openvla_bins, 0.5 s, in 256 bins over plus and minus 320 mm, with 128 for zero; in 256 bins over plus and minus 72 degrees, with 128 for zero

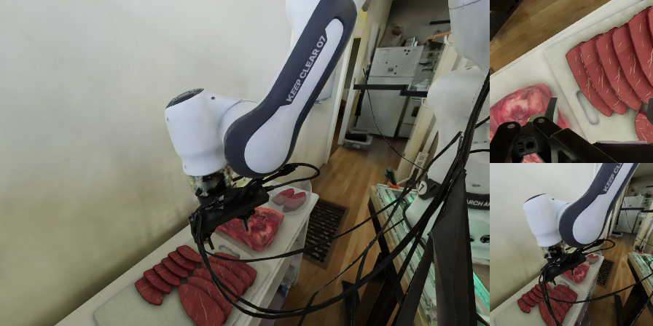R -38 185 486, 18 85 49, -88 36 -31, 88. Camera 523, 1 -91 -41

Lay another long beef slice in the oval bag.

110 168 118 129 101 113 255
